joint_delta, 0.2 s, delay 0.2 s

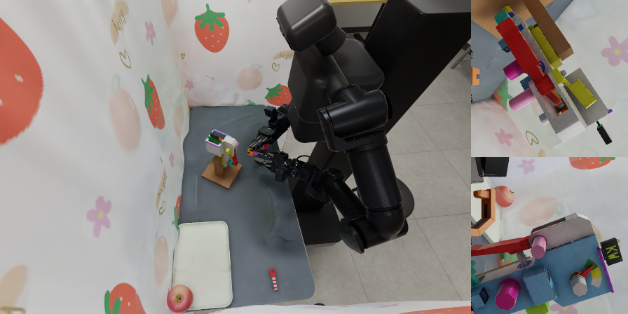R joints 35 -30 43 -95 -18 -43 1, 180 -22 143, 77 64 0, 60 -72 -34, 7. L joints 22 52 -73 -118 59 -46 9, 171 48 173, 78 -58 -21, -19 -54 82, 29. Camera 323 575 956, -5 -56 -83, -100 10 0

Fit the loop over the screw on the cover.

R499500500499500500500493 L483485504505509518506499
